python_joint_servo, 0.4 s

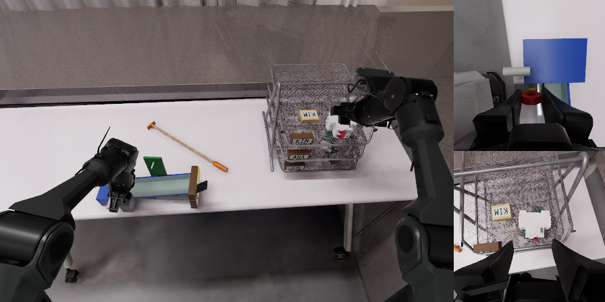R joints -10 100 -104 3 65 -2, 458 -359 262, 52 -6 -85, -12 -99 0, 59. L joints -15 110 -74 16 61 -106, 359 274 70, 2 24 -97, 99 -10 0, 30. Camera 7 -2 773, 57 -4 -82, -4 -100 1
right.servo_j([-0.171, 1.750, -1.817, 0.050, 1.132, -0.042])
right.gripper.move(0.059)
left.servo_j([-0.264, 1.921, -1.293, 0.271, 1.065, -1.851])
left.gripper.move(0.030)

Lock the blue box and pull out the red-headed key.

right.gripper.move(0.060)
left.servo_j([-0.266, 1.906, -1.289, 0.270, 1.060, -1.833])
left.gripper.move(0.000)
